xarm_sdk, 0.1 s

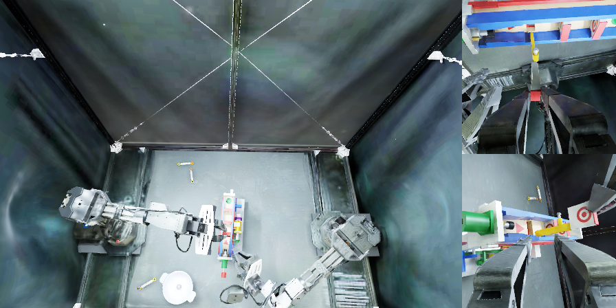R -113 -16 261, 70 61 -38, 55 -12 83, 22. L -53 20 308, 5 -53 -85, 99 -7 11, 10. Camera -219 19 1244, 45 -2 -89, 1 -100 2
right.set_servo_cartesian([-112.5, -16.1, 261.1, 114.5, -24.6, 120.1])
right.set_gripper_position(299)
left.set_servo_cartesian([-52.9, 20.4, 308.0, 172.9, 31.2, 82.1])
left.set_gripper_position(129)

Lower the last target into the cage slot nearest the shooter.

right.set_servo_cartesian([-114.8, -16.4, 275.0, 114.4, -26.8, 120.7])
right.set_gripper_position(290)
left.set_servo_cartesian([-51.8, 24.1, 302.7, 172.9, 31.3, 82.3])
left.set_gripper_position(0)
